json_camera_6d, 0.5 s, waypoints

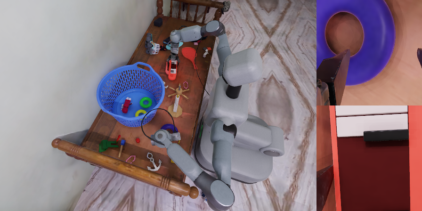R 143 -380 1574, -2 71 70, -99 -9 6, 83. L 82 232 1119, 21 20 96, 16 96 -23, 56. Camera 1180, 0 -51 -86
{"right": {"position": [0.143, -0.380, 1.574], "rotation": [-0.104, 0.697, -0.709, -0.994, -0.089, 0.058], "gripper": 0.083}, "left": {"position": [0.082, 0.232, 1.119], "rotation": [0.966, -0.198, -0.167, 0.157, 0.961, -0.229], "gripper": 0.056}}

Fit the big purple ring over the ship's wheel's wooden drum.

{"right": {"position": [0.144, -0.380, 1.574], "rotation": [-0.103, 0.698, -0.709, -0.994, -0.092, 0.055], "gripper": 0.085}, "left": {"position": [0.081, 0.238, 1.143], "rotation": [0.966, -0.198, -0.167, 0.157, 0.960, -0.231], "gripper": 0.056}}
